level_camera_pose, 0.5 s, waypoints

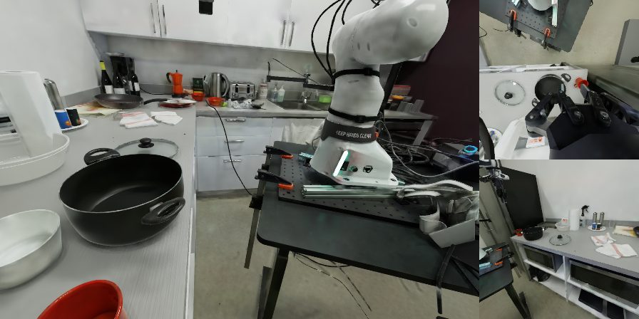R -54 -76 344, 3 99 -12, 16 -12 -98, 40. Camera 360, 3 45 89, 100 -7 0
R487481336503599488516488402040

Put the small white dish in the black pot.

R452517315491599507558511419040
